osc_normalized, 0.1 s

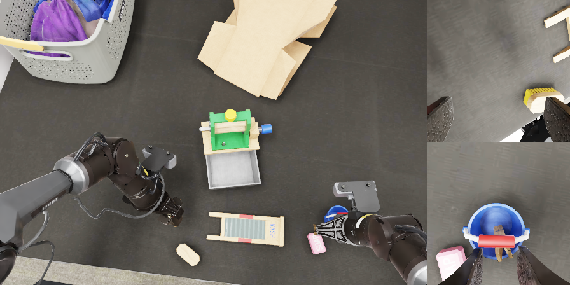R 241 -269 60, 21 3 -98, 14 -99 0, 27. L 222 113 66, -22 -31 -93, -36 -86 37, 75. Camera 85 -12 854, 36 4 -93, 12 -99 0

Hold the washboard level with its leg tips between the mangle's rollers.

[0.000, 0.000, 0.000, 0.000, 0.000, 0.000, 0.46, 0.035, 0.032, 0.001, 0.037, 0.074, 0.189, -0.53]
